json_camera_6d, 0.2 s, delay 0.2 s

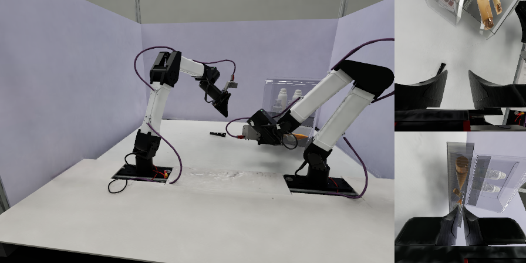R 346 14 904, 28 -3 96, 6 -100 -5, 8. L 145 -94 1071, 74 64 20, 3 27 -96, 54. Camera 403, 0 -95 -32
{"right": {"position": [0.346, 0.014, 0.904], "rotation": [-0.959, -0.071, 0.273, 0.058, -0.997, -0.053], "gripper": 0.008}, "left": {"position": [0.145, -0.094, 1.071], "rotation": [0.675, -0.715, -0.184, 0.027, 0.274, -0.961], "gripper": 0.054}}

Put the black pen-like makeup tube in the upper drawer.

{"right": {"position": [0.346, 0.014, 0.904], "rotation": [-0.959, -0.071, 0.273, 0.058, -0.997, -0.052], "gripper": 0.000}, "left": {"position": [0.127, -0.087, 1.109], "rotation": [0.666, -0.690, -0.282, -0.126, 0.269, -0.955], "gripper": 0.055}}
